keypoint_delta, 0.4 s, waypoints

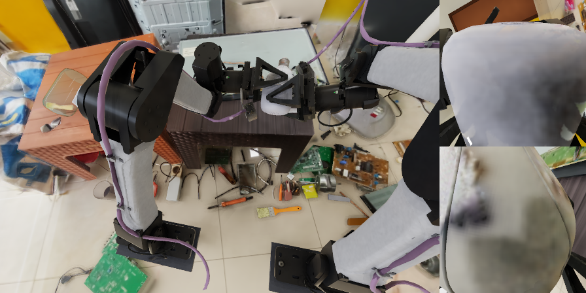R 110 397 296, -92 35 18, 39 89 23, 90. L 117 371 339, 99 -3 -16, 9 92 38, 78. Camera 512, -8 91 42, 100 9 0

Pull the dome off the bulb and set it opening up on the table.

R501490500500504503504500512 L500500500498481492502519508
